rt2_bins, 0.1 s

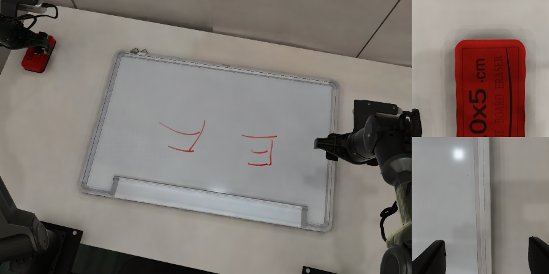R 324 -299 112, 17 1 -98, 6 -100 1, 55. L 473 509 50, 27 -1 -96, 1 -100 1, 91. Camera 6 -56 923, 34 7 -94, 21 -98 0

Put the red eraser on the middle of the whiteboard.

0 128 128 128 128 128 128 113 128 128 128 128 128 128 20
